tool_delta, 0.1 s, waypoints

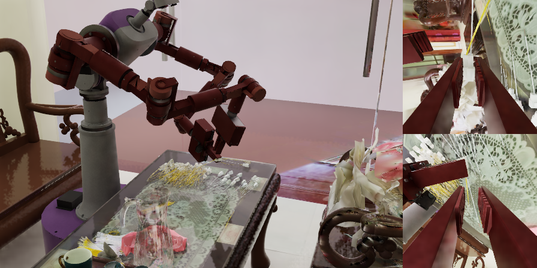R 63 672 1667, -31 94 17, 37 28 -89, 14. L 62 723 1705, 54 33 -78, -19 94 27, 12. Camera 866, 0 34 94, 100 0 0

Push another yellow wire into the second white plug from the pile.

R467530471499499500514 L463506489462517501488
